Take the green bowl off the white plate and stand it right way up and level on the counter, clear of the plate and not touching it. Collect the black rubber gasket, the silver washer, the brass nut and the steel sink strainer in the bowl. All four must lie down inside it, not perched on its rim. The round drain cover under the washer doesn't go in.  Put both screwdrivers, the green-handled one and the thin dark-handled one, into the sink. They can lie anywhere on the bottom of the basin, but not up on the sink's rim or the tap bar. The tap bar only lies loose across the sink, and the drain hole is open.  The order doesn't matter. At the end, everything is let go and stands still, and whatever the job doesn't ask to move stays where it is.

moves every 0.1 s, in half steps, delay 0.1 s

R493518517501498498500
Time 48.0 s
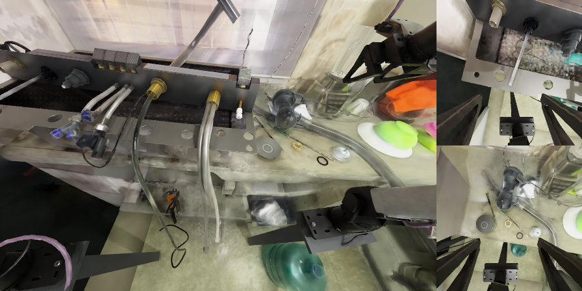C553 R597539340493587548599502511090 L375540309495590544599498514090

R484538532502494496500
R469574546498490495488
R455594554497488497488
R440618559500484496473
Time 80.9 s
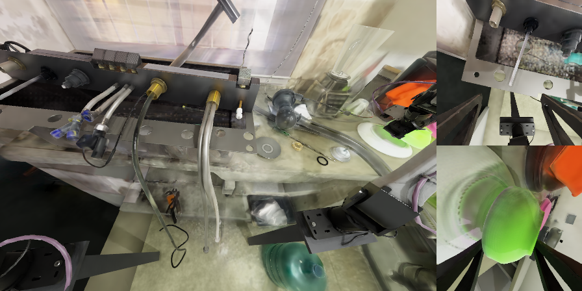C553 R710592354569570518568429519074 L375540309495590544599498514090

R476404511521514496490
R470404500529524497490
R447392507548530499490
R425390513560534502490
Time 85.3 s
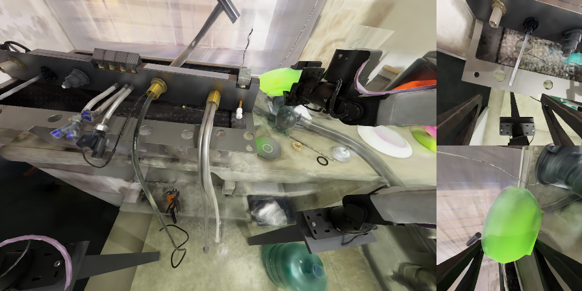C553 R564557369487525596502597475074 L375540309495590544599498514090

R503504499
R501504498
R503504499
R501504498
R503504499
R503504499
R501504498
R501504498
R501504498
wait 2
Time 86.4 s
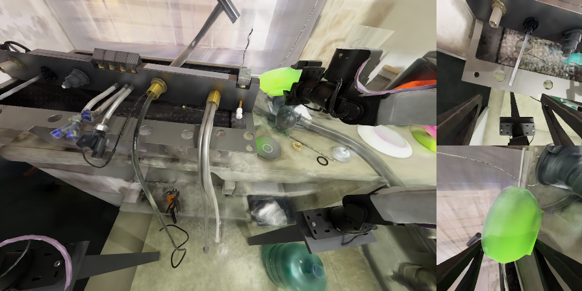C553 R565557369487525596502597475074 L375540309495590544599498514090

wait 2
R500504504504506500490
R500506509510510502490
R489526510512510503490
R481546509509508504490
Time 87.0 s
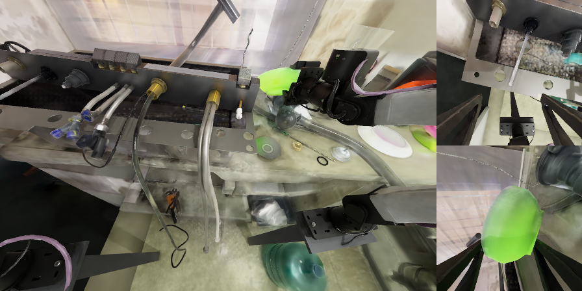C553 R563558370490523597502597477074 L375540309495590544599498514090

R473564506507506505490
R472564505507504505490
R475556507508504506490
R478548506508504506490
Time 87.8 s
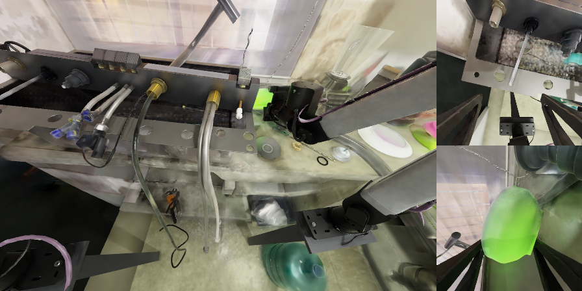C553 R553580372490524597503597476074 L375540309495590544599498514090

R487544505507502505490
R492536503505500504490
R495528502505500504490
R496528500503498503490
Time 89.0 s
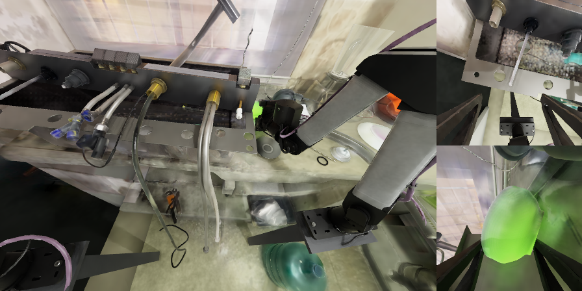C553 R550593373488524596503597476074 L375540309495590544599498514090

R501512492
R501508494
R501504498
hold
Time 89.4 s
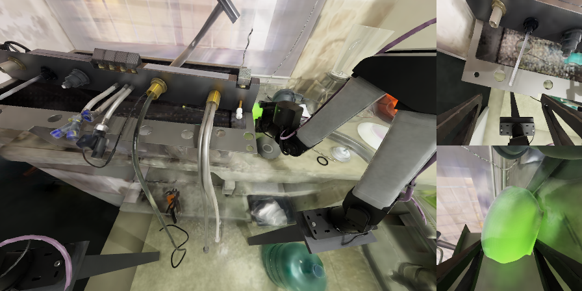C553 R550594372487525596503597475074 L375540309495590544599498514090

hold
hold
R502492501496500500514
R502482501494500499508
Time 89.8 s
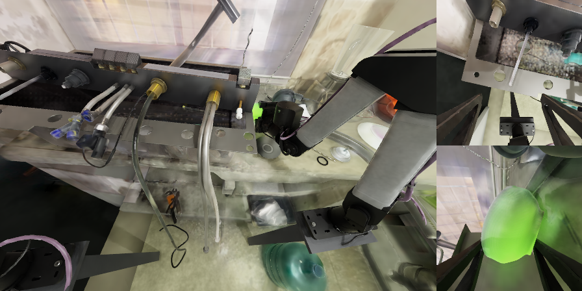C553 R550594372487525596503597475076 L375540309495590544599498514090

R502484501492500499513
R502484501491500500505
R504494502487500499500
R504504502486502498500
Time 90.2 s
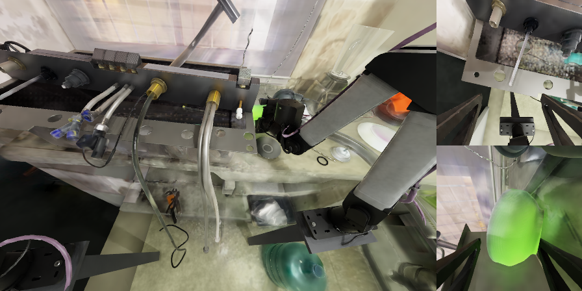C553 R549593371486529595503596472088 L375540309495590544599498514090

R504502502486502498500
R503500503486502498500
R503498503486502498500
R504496506487502499500
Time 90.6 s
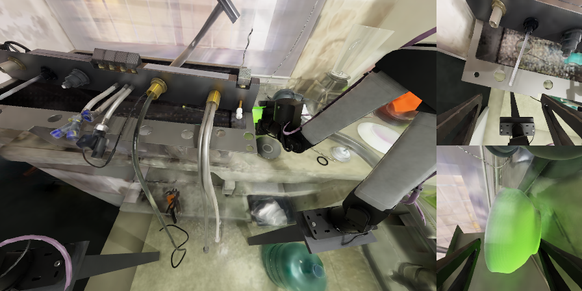C553 R550596370486536592505593465088 L375540309495590544599498514090

R507500505486502498500
R509504504485504500500
R512514503481504498500
R513524501479504498500
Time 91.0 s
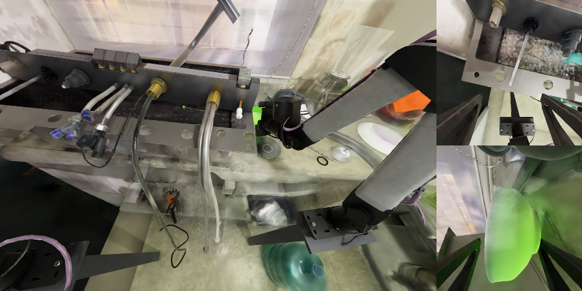C553 R550599369487543589506590458088 L375540309495590544599498514090

R514528502478504495500
R516532503478506495500
R513516501482506497500
R511502500483504499500
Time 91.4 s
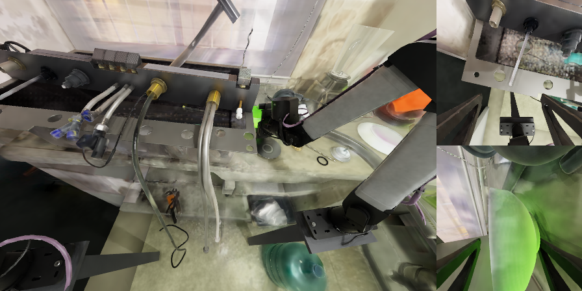C553 R551603368489550586506586450088 L375540309495590544599498514090

R508498492484502497500
R506492487484502497500
R505486485486502498500
R501486483486502498500
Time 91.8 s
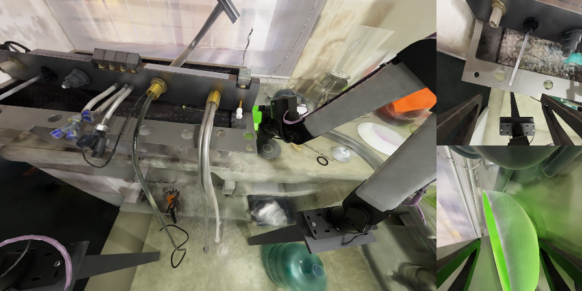C553 R552604366490557581507582443088 L375540309495590544599498514090

R501488478482500497500
R501490472480500496500
R498482464477500497500
R499478458476498496500
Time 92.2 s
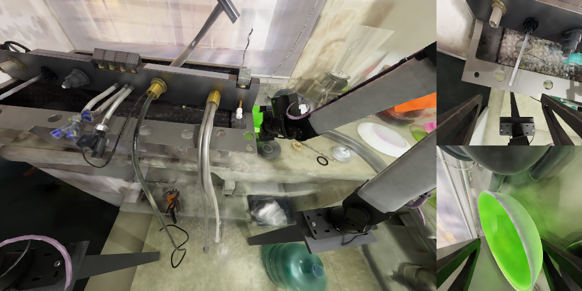C553 R553604362490564576508577436088 L375540309495590544599498514090

R500470461477498497500
R502470464478500495500
R503478473483502495500
R502484481485502495500
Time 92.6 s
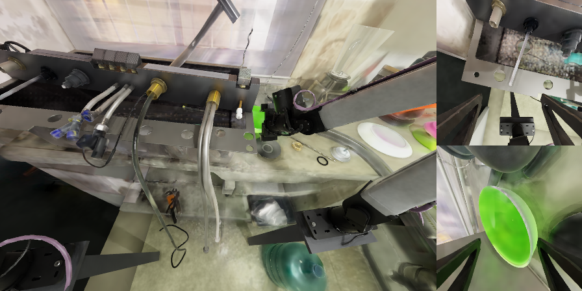C553 R552600358490569571509572431088 L375540309495590544599498514090

R504494486489502495500
R504494491491502496500
R501492492494502498500
R500488496
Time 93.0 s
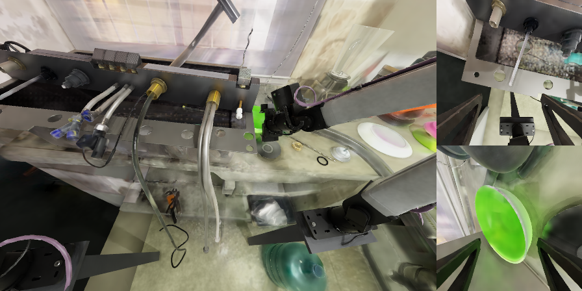C553 R552601357491573568509569428088 L375540309495590544599498514090

R499488497
R501486498
R501486498
R501488498
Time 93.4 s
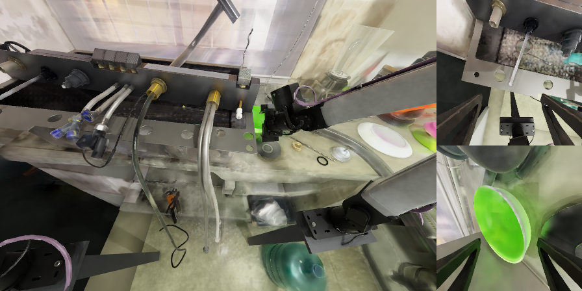C553 R552600357492573568509568427088 L375540309495590544599498514090

R501490498
R503494499
R503496499
hold
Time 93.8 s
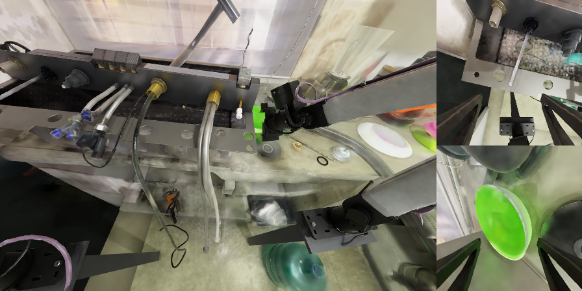C553 R552599356492574567509567427088 L375540309495590544599498514090

hold
hold
hold
hold
R517504477495502491500
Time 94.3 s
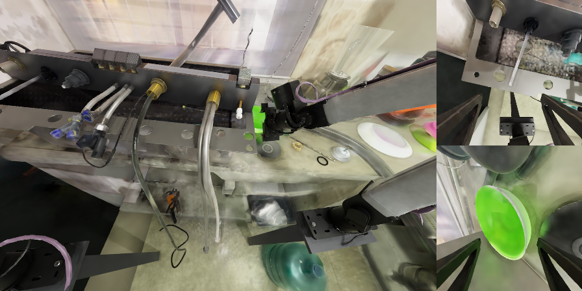C553 R552599356492574567509568427088 L375540309495590544599498514090

R534508452488504486500
R541500431485500480500
R546500413482494477500
R572506405468478464500
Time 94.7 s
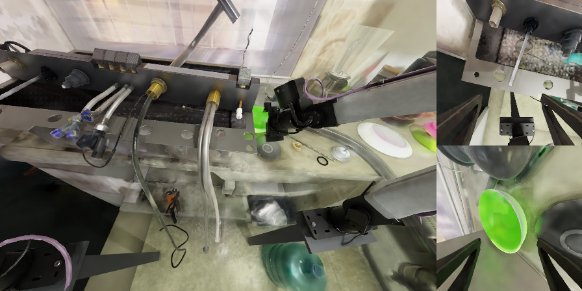C553 R555594350495574567512567426088 L375540309495590544599498514090

R596512398456462455500
R626514400442450447494
R644514403434444445494
R647524402422440453486
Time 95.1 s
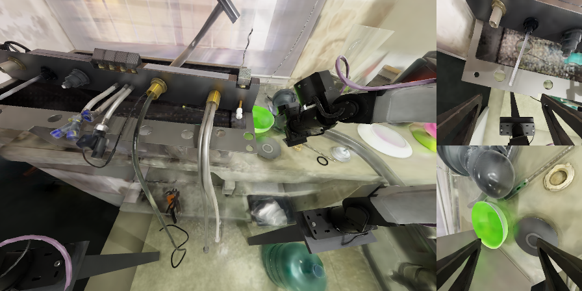C553 R573590340503585553534549420083 L375540309495590544599498514090

R643534396413438465490
R638532396415446481485
R632522402422452495490
R622520413435462509491
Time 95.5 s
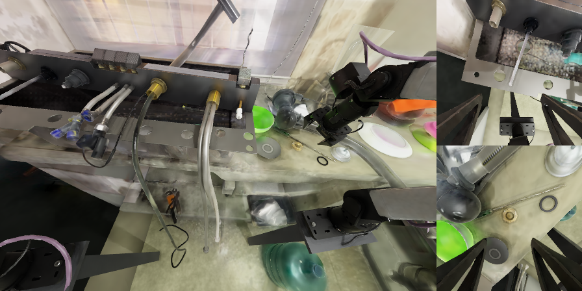C553 R599590331511597522552513415064 L375540309495590544599498514090

R613520425447470516500
R574548440462476518500
R538566453472482519500
R503566468484484517500
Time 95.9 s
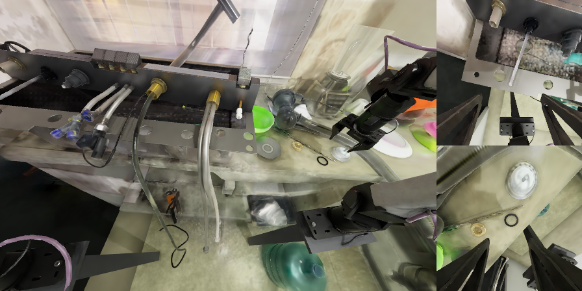C553 R618592324508600504555499417061 L375540309495590544599498514090

R486562477490488513500
R485544485493494510500
R488530488496496509500
R490524489493498510500
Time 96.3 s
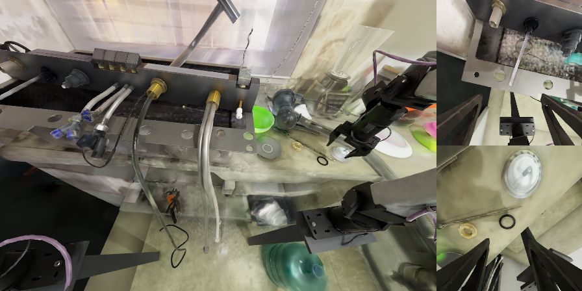C553 R618597323506600504559499419061 L375540309495590544599498514090

R487524484493498510500
R486524481491498511500
R486524481491498511500
R487520484492498509500
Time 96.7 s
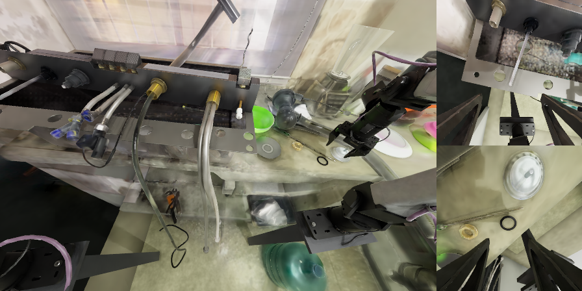C553 R617598323504600503560499420061 L375540309495590544599498514090

R492512488495500507500
R496504494
R500500496
hold
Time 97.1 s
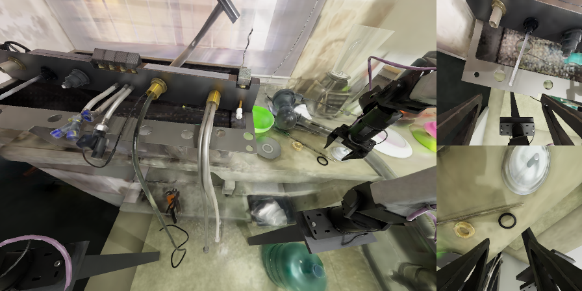C553 R616600321502600501560500420061 L375540309495590544599498514090

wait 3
R499514513503498499500
R498528530506494496500
R497546532506494496500
R498558530506494496500
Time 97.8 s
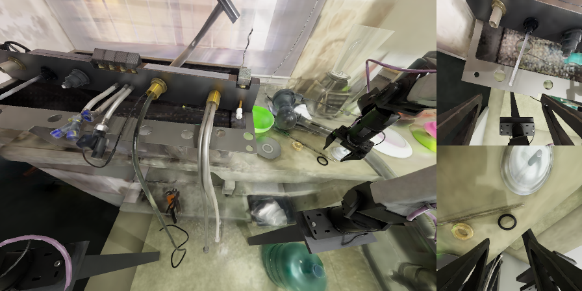C553 R616604322501600500561499420061 L375540309495590544599498514090

R498552519505498498500
R502542512503500499500
R506528511
R509522508503502497500
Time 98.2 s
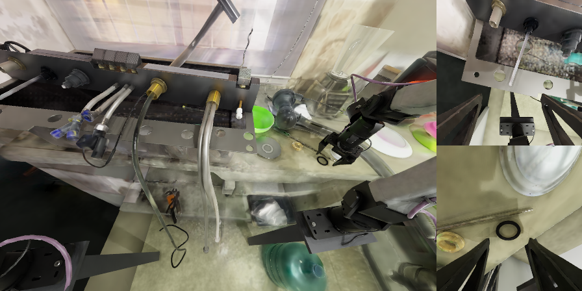C553 R615611322501600498561498421061 L375540309495590544599498514090

R507514509
R505508509
R504504511
R503502508
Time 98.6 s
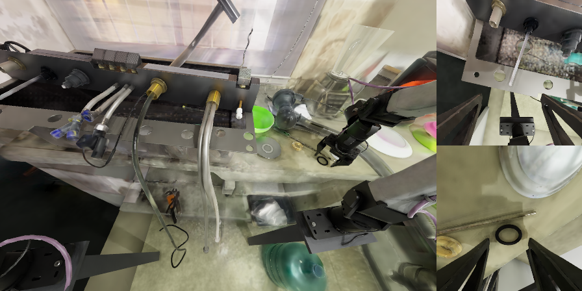C553 R615613322501600499561499421061 L375540309495590544599498514090

R503502508
R503502508
R502502505
R502502505
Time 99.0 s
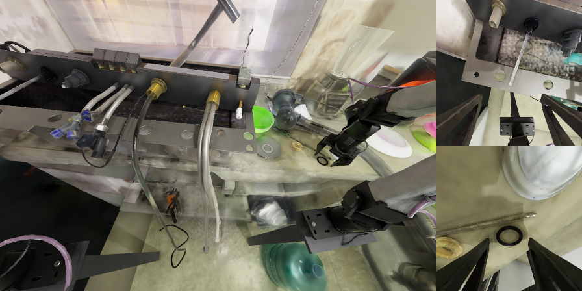C553 R616613322501600500561499421061 L375540309495590544599498514090

R501500503
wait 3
R500506500
R500514500
R500516500
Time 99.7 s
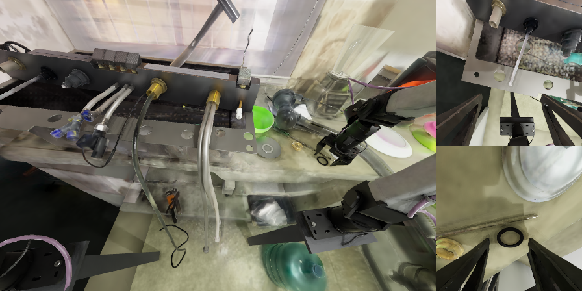C553 R616614323501600500561499421061 L375540309495590544599498514090

R500516500
R500510500502500501474
R500508500500500500475
R500508496498500499487
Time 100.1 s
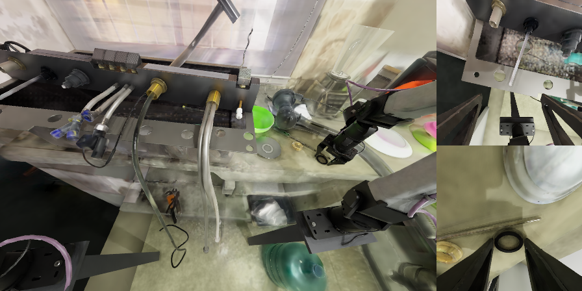C553 R616615323501600501561500421042 L375540309495590544599498514090

R500508496498500499493
R501508494498500499493
R501508494498500499493
R501508494
R500508496
R500508496
R500508496
R501508494
R501508494
R501508494
R501508494
R500476496
R501446498500500500490
R490426493499498502490
R483410495501496503504
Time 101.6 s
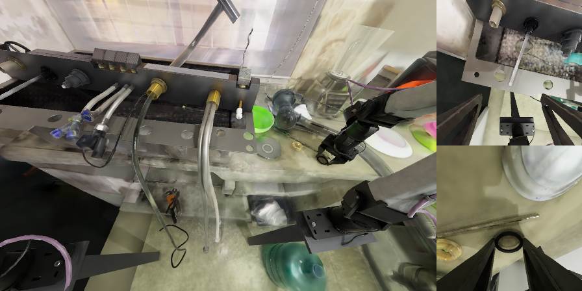C553 R616613323500600500561500421042 L375540309495590544599498514090

R460402496499490506500
R440398494493484510490
R410406518487470516490
R390414537481464518504
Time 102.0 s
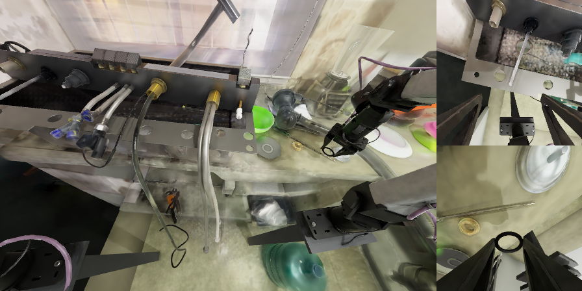C553 R609597326499600501568501427042 L375540309495590544599498514090

R376428560482460516500
R370442568483460514490
R371452573489462510490
R372456580494464508504
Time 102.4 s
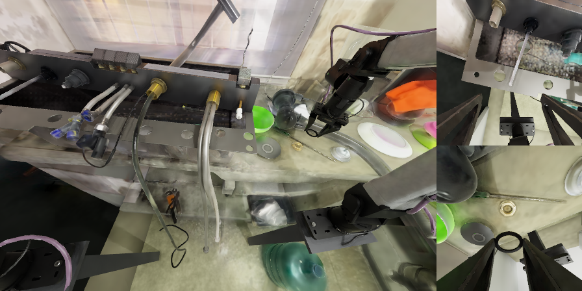C553 R589588342493600495585503447042 L375540309495590544599498514090

R373466582500468504500
R374474585503470503490
R379490589508472501490
R381502594513476501504
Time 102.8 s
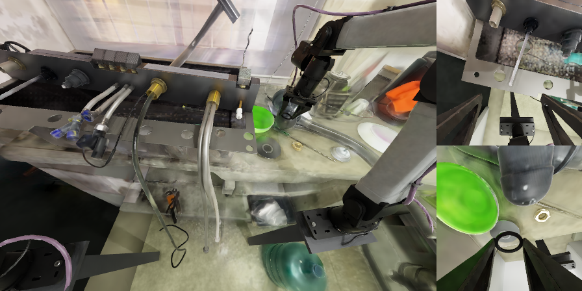C553 R568585359492600498593507465042 L375540309495590544599498514090

R395534592516480503500
R405558590518484503490
R440586557510490502490
R463600534504494502504
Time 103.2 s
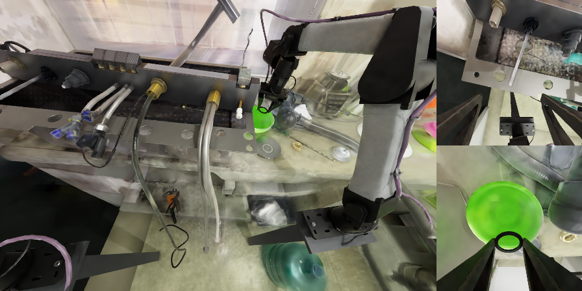C553 R552594371491600502596510476042 L375540309495590544599498514090

R485586515
R492572503500498500490
R492552503
R491538505502496501504
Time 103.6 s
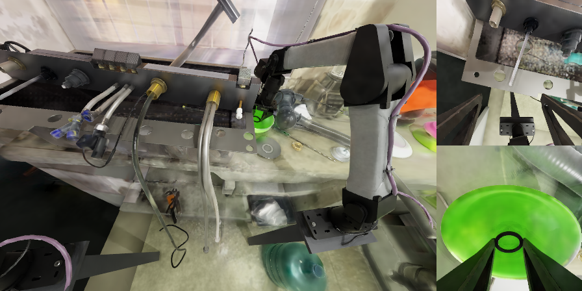C553 R552607372491600501597509476042 L375540309495590544599498514090

R491524505
R492516503502496501490
R494512499
R494508498500496500504
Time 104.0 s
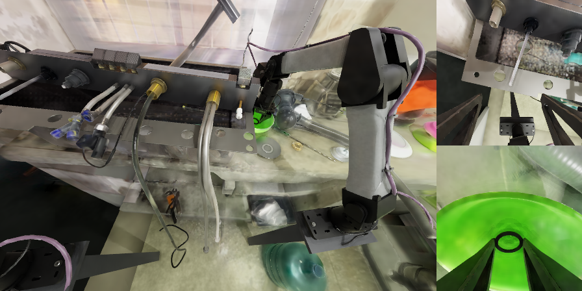C553 R551609372491600502597509476042 L375540309495590544599498514090

R494506498
R496504498500496500490
R496504498
R496504498500498500504
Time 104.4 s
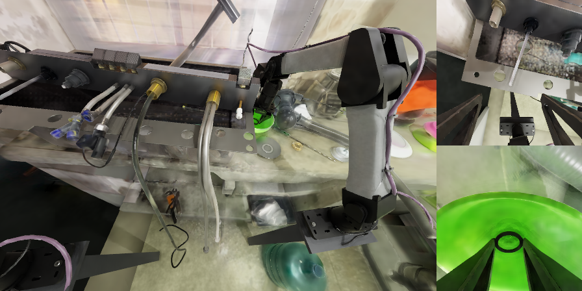C553 R551609373491600502597510477042 L375540309495590544599498514090

R499504497
R499504497498500499490
R501504498
R500502500498500499504
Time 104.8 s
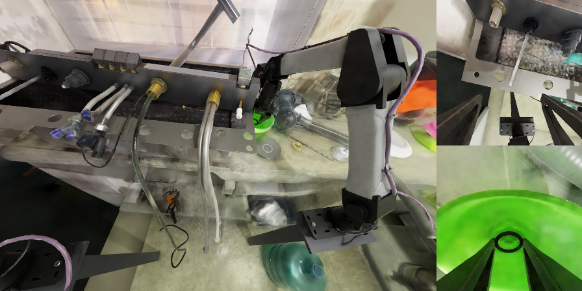C553 R551610372491600502597509477042 L375540309495590544599498514090

hold
R500494500500500500490
R499494502
R499494502500500500504
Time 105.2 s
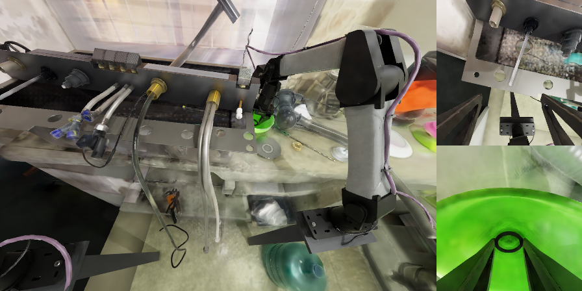C553 R551611372491600501597509477042 L375540309495590544599498514090

R499494502
R499494502502500501490
R499496502
R499496502502500501504
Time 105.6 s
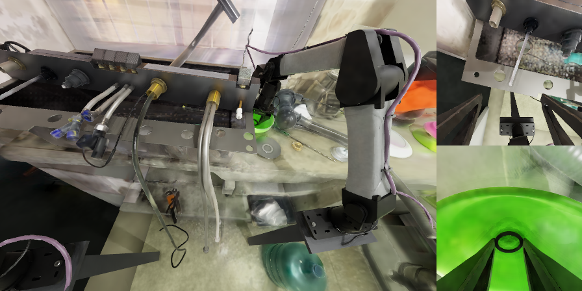C553 R551611372491600501597509477042 L375540309495590544599498514090

R499496502
R499496502502500501490
hold
R499496502502500501504
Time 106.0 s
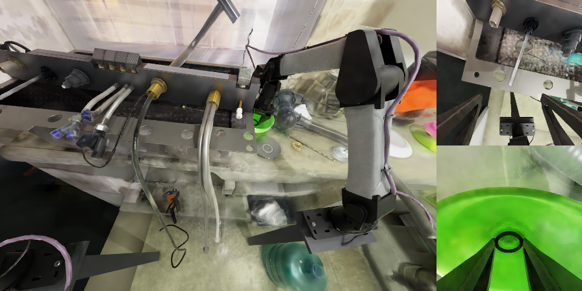C553 R551611372491600501597509477042 L375540309495590544599498514090

hold
R499496502502500501514
R499498502502500501511
R499498502502500501507
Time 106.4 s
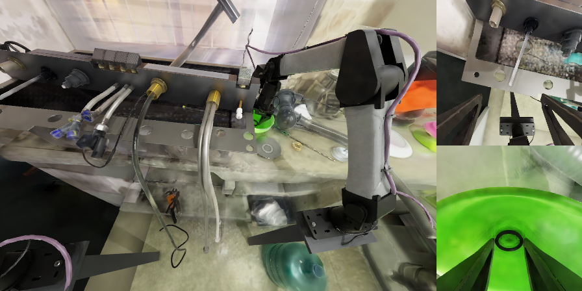C553 R551611372491600501597509477054 L375540309495590544599498514090

hold
hold
hold
hold
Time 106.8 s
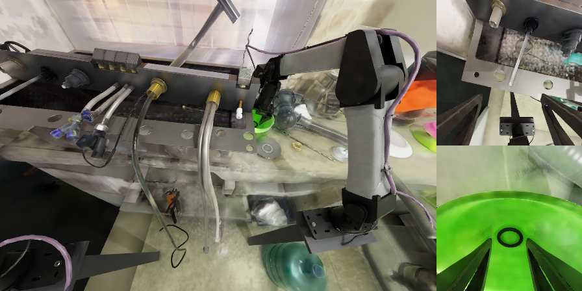C553 R551611372491600502597509477053 L375540309495590544599498514090

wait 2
R500496500
R500496500
R500496500
R500496500
R500496500
R499494502
R499496502
hold
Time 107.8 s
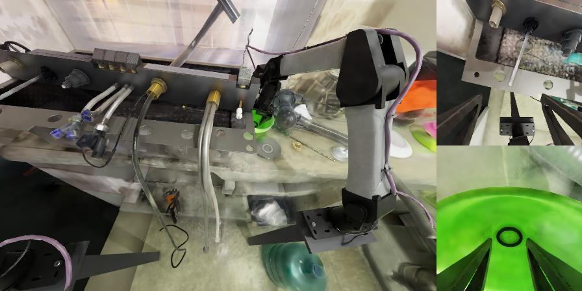C553 R551610372491600502597509477053 L375540309495590544599498514090

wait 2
R504454500
R512408498502500501500
R512382497506496501500
R512372497509494500500
